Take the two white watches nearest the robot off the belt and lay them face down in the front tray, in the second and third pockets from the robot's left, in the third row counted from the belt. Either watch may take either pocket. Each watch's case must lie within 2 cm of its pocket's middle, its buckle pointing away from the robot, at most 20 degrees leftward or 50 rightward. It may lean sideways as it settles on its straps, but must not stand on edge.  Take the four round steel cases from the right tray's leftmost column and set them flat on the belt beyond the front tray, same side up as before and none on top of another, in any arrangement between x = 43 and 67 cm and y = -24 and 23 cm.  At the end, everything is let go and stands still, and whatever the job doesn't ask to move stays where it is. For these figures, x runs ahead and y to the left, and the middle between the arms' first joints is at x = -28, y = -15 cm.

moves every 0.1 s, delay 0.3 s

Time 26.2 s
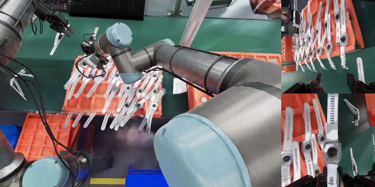C568 R438649354441576529432435534021 L408653397567571477433571522053

R509507490495500488490 L497509518504498512500
R510508489495500488490 L497510519504498513500
R511508488494500487490 L497510520505498514500
R509506490495500489490 L497508517504498512500
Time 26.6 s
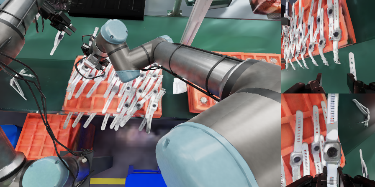C568 R441651352449582525426443537021 L408656402560578480426563523053

R510506490495500489490 L497509517504498512500
R510507490495500488490 L497509518504498512500
R510508489494500488490 L497510519504498513500
R511508488494500487490 L497510521504498514500
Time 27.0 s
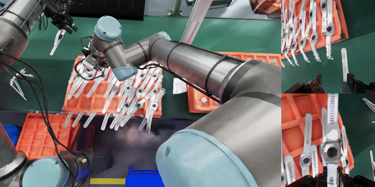C568 R443654349458588521421453540021 L407658406551584484419554524053

R509507490495500489490 L497509517504498512500
R509508490495500489490 L497510518504498512500
R510509490495500488490 L497510519504498512500
R510509489494500487490 L497511520504498513500
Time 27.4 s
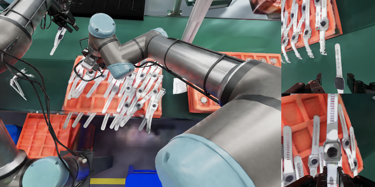C568 R445656346467593516417463542021 L406661411542590487413544524053

R511510488494500487490 L497512521504497514500
R509508490494500489490 L497510518503498512500
R509508490495500489490 L497510517503498511500
R508508491495500490490 L497510516503498511500
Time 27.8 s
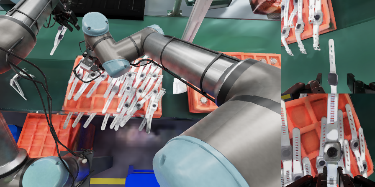C568 R448658344476596512414473544021 L406663415533594491409534524053

R508509492495500490490 L497510515503498511500
R507509493495500490490 L498510515503498510500
R507509493496500491490 L498509514503498510500
R506508494496500491490 L498509512502499509500
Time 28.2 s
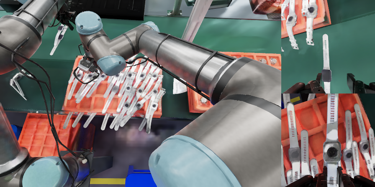C568 R450660341485599507412483545021 L405666419524597494406525523053

R505506495497500493490 L498507511502499508500
R504506496497500494490 L498507508502499507500
R503506497498500496490 L499508506502499506500
R502506498498500497490 L499508505502499506500
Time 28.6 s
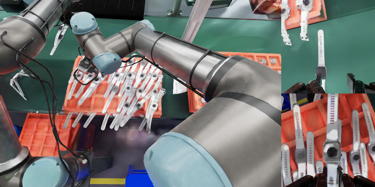C568 R451662339492600504411492545021 L404668422516599496404517522053

R502506498 L499509503501499505500
R501506499499500498490 L499508502501499505500
R501505499 L499508502501499505500
R501505499 L499507502501499504500
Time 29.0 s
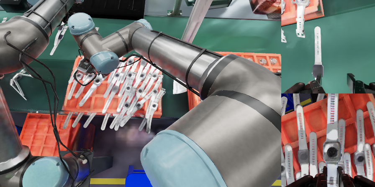C568 R452664339496600502411495545021 L404670424511599497403511522053

R501504499500500498490 L500507501501499504500
R501504500 L500506501500500504500
R501504500 L500506501500500503500
R501504500 L500505501500500503500
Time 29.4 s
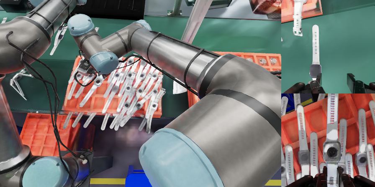C568 R452665338497600501411497545021 L404672424507600498403508521053

R500503500499500499490 L499505501
R500503500 L499505501501499503500
R500503499 L499505501
R500503499 L499505501501499503500
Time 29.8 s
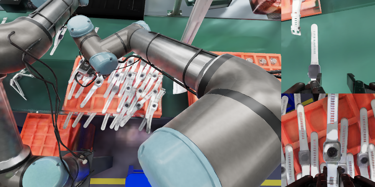C568 R453666338498600501411498545021 L404673425505600498402505521053

R500503499500500499490 L500504501
R500503499 L500504501501500503500
R501503500500500498490 L500504501
R501503500 L500504500
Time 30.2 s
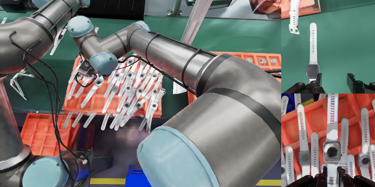C568 R453667338499600500411498545021 L404674425503600499402503520053

R501502500 L500503500
L500502500
hold
hold
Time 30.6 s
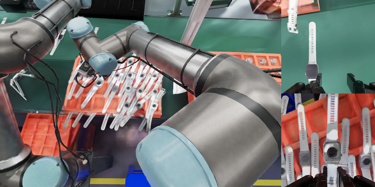C568 R453667338500600500411500545021 L404675425501600500402501520053

hold
R500506500
R501512499
R501518499
R502522498
R502523498499499500490
R502521498
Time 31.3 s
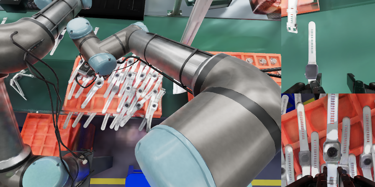C568 R453669338500600500411500545021 L404675425501600500402501521053

R502518499
R501514499
R501511500
R501508500
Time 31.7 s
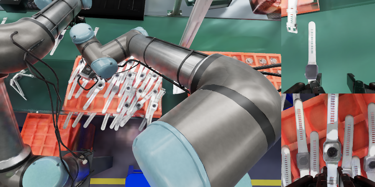C568 R453674337501600500411501545021 L404675425501600500402501521053

R501506500
R501504500500500501514
R501503500500500501513
R500502500500500500513
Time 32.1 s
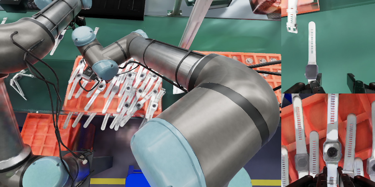C568 R453676337501600500410501545021 L404675425501600500402501520053

R500501500500500500513
R500501500500500500512
hold
hold
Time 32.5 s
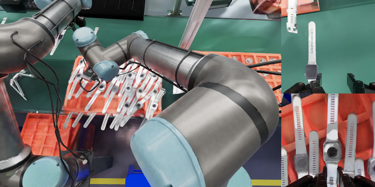C568 R454677337500600500410500545035 L404675425501600500402501520053

hold
R500494500
R500488500
R500486500
R500480500501500500516
R500477500501500500516
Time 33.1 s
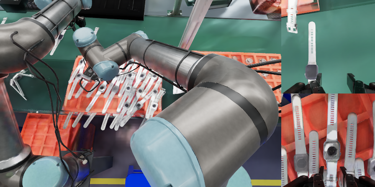C568 R454677337500600500410500545034 L404675425501600500402501520053

R500475500501500500516
R500473500500500500516
R499473500500500500506
R499474500
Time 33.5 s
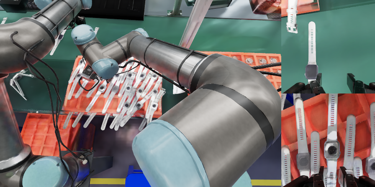C568 R454673337500600500410500545044 L404675425501600500402501520053

R503478500 L505502500
R507481500 L511503500
R510485500 L516504499
R512487501 L519505499
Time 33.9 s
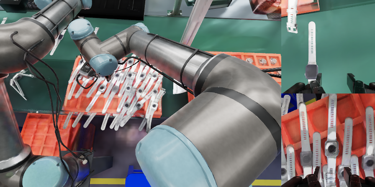C568 R454668337501600500410501545050 L404675425501600500402501520053

R512489500 L519506499
R512490500 L518505499
R510492499 L515504499
R509493499 L514504499
